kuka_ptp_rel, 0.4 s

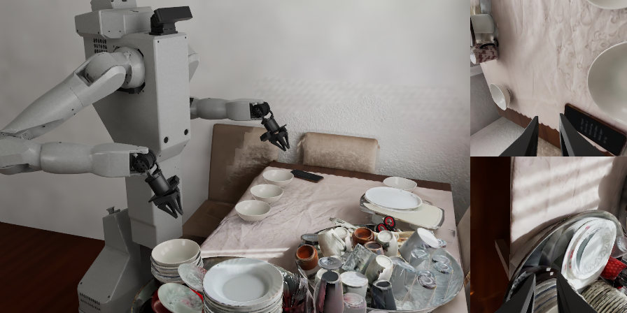R joints 32 -56 1 135 45 -15 55, 358 -274 189, 48 19 -85, 80 30 52, 20. L joints -41 29 34 -125 -48 -8 55, 360 494 201, 65 0 -76, -76 2 -65, 20. Camera 1336 -1410 935, -52 78 -34, 84 55 0

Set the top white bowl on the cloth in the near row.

R: PTP_REL {A1 12.09, A2 4.00, A3 -18.39, A4 -0.16, A5 -5.03, A6 -2.14, A7 -0.23}
R: GRIP(20.5)
L: GRIP(20.3)
